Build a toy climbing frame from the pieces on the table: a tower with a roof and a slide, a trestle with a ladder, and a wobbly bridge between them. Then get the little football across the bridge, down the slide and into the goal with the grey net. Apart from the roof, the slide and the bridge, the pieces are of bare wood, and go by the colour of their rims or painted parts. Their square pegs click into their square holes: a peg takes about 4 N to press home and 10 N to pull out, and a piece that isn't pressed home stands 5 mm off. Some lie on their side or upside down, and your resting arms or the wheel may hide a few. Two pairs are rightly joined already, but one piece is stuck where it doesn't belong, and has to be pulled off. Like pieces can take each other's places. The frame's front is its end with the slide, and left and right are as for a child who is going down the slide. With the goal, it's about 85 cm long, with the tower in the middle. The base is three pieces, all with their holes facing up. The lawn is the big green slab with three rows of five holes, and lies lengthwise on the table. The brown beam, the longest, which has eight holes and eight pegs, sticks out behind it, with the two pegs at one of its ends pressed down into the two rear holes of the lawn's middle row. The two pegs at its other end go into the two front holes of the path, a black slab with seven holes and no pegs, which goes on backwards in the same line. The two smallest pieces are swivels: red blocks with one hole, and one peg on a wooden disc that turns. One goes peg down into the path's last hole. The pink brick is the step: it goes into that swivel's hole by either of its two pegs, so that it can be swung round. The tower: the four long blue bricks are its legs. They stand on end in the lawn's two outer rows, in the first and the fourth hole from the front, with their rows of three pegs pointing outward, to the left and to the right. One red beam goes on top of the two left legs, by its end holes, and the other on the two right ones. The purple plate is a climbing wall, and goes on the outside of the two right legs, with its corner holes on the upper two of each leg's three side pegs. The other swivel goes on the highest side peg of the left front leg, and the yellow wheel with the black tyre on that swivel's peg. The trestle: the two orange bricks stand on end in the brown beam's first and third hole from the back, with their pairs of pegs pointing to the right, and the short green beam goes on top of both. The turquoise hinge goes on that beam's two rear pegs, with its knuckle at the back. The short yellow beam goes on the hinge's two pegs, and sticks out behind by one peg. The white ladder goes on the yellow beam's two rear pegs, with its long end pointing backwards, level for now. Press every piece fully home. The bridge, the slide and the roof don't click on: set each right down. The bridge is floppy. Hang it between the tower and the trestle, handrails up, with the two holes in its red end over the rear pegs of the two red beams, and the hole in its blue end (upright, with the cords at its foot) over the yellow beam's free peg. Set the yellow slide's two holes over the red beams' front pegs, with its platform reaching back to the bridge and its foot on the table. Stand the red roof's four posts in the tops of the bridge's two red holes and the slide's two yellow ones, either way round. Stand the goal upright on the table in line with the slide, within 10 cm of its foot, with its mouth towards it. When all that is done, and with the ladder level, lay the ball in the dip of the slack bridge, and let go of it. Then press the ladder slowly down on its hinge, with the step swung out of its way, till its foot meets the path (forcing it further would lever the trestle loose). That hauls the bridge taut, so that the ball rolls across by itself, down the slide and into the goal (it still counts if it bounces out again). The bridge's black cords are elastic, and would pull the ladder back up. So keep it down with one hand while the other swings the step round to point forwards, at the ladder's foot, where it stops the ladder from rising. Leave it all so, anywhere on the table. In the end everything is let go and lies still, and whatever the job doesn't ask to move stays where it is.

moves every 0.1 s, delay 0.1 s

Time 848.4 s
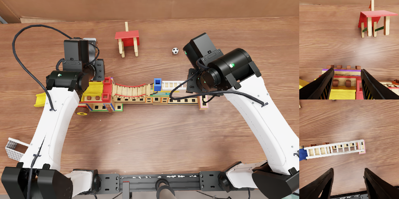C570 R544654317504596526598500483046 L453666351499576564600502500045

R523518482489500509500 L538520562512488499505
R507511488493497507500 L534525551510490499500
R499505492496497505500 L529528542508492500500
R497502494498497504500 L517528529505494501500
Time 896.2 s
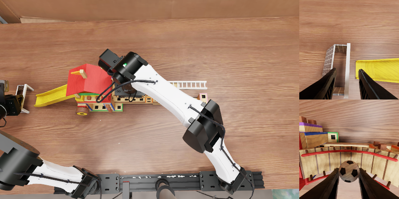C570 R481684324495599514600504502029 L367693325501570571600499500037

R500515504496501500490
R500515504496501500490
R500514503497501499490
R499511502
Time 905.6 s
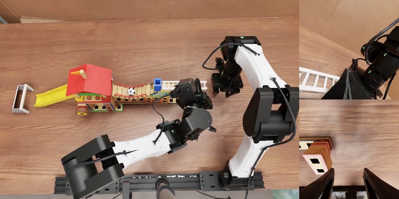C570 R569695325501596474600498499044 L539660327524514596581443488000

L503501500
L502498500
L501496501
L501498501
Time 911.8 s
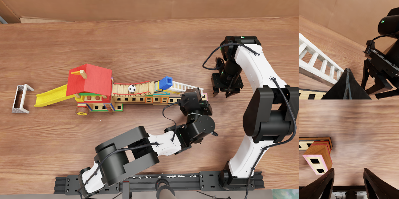C570 R569695326501596474600498499044 L544682328520516597587452490000

L500510500500500503500
L499509500
L498510500500500503500
L498511500500500503500
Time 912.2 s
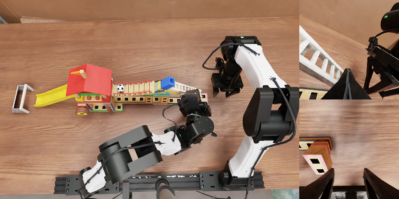C570 R569695326501596474600498499044 L544684328520516597588454490000

L498511501500500503500
L497511502500500503500
L497510502500499503500
L496511503499499504500
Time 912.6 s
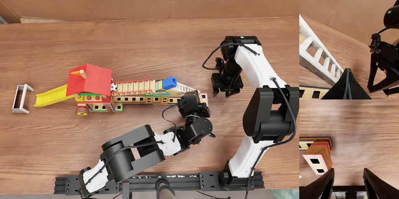C570 R569695326501596474600498499044 L544687328520516597589456489000

L496512503499499504500
L495511503500499503500
L495512502500499503500
L495512502500499504500
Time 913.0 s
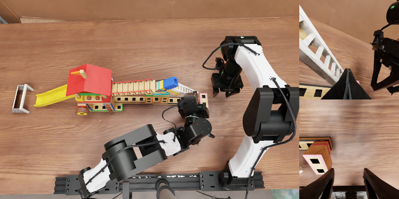C570 R569695326501596474600498499044 L543690328520517597590457489000

L495512502499499504500
L494511502499499504500
L494511502500499503500
L494511503500499503500
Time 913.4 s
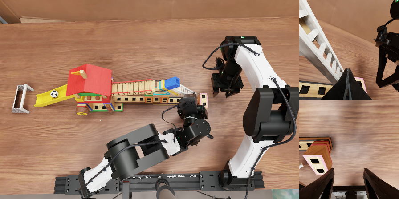C570 R569695326501596474600498499044 L543693328520517597591459489000

L493512503500499504500
L493511503500499504500
L492511503500499504500
L492511504499499504500
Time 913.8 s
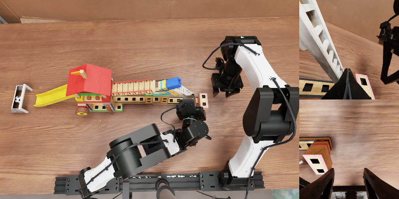C570 R569695326501596474600498499044 L542695327519517597591461489000

L491511504499499504500
L491510505500499503500
L491511505500499503500
L490511506499499504500
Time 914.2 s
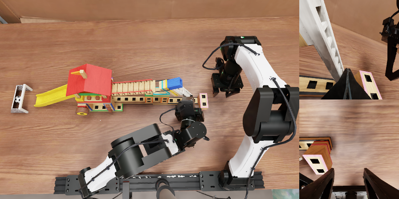C570 R569695326501596474600498499044 L541698327520518596592463488000

L490510506499499504500
L491509507500498503500
L490509507500498503500
L489510507500498503500
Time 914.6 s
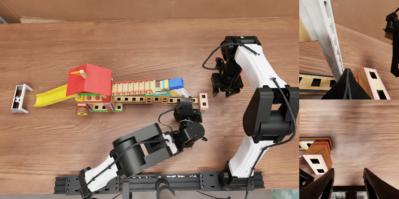C570 R569695326501596474600498499044 L540700326520518596593465488000

L489508507500498503500
L489508507500498503500
L490508507499498503500
L490507507499498502500
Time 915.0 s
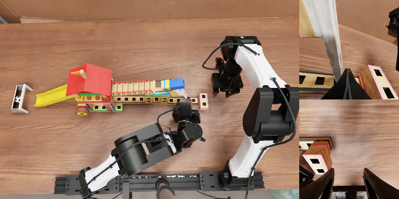C570 R569695326501596474600498499044 L539702326520518596594467487000

L491505507
L492505507
L493504507
L493503507
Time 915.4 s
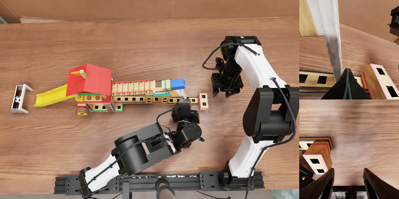C570 R569695326501596474600498499044 L538703326520519596594468487000

L493503507
L493502507
L494501506
L496499504
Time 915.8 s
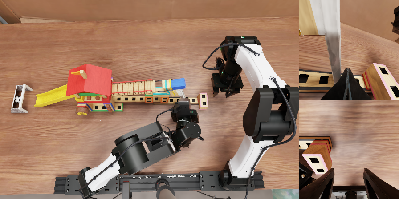C570 R569695326501596474600498499044 L537704327519520596594468488000

L497498502
L498498501
L498498501
L498498501
L498498501
L498498501
L498498501
L498498501
L498498501
L498498501
L499498501
L499498501
L499498501
L499498501
L499498501
L499498501
hold
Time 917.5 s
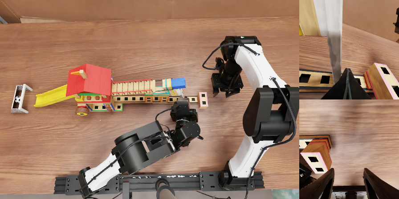C570 R569695326501596474600498499044 L536704328518520596594468488000

hold
hold
R492498502
R484494503500499500500
R473490507501499500508
